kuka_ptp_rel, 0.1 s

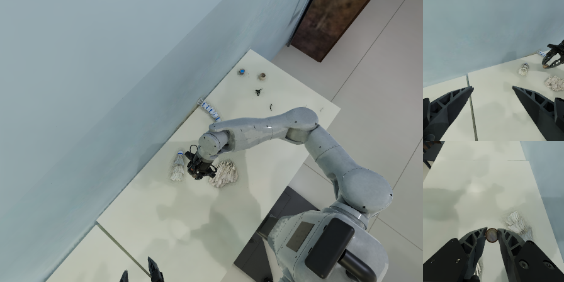R joints -25 -63 21 -87 21 46 58, 437 59 127, 0 54 -84, 100 0 0, 23. L joints 130 -42 -151 -119 -37 51 -50, 358 416 246, 75 -29 -59, -36 -93 1, 79. Camera 316 88 1045, 17 -20 -96, -76 -65 0

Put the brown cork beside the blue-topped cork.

R: PTP_REL {A1 0.29, A2 0.01, A3 0.09, A4 -0.07, A5 0.06, A6 0.12, A7 0.08}
R: GRIP(6.0)
